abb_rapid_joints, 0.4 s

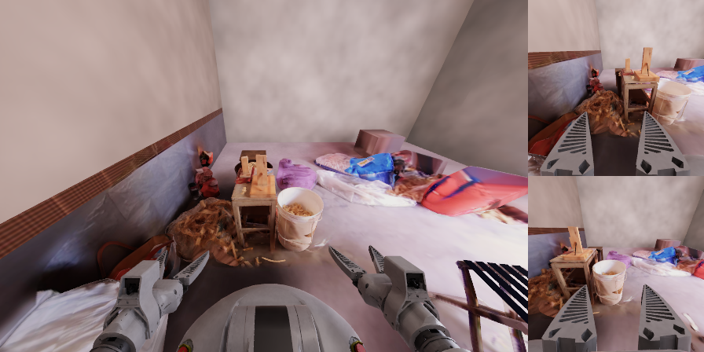R joints -128 4 7 -163 4 -16 5, 334 -261 546, 93 -1 -36, -1 -100 1, 119. L joints 129 -3 -9 -164 -5 18 -6, 327 263 541, 92 0 -39, -1 -100 -2, 119. Base. Camera 36 22 999, 86 -1 -51, -1 -100 0
T_ROB_R: MoveAbsJ [-127.7,3.5,7.3,-162.6,4.3,-15.7,5.0], vmax, fine, tool0;
T_ROB_R: g_MoveTo 118.6;
T_ROB_L: MoveAbsJ [128.8,-2.5,-9.4,-163.9,-5.3,17.8,-5.7], vmax, fine, tool0;
T_ROB_L: g_MoveTo 118.7;
Set_base [0.0,0.0,0.0];

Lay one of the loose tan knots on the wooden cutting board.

Set_base [19.4,0.0,0.0];
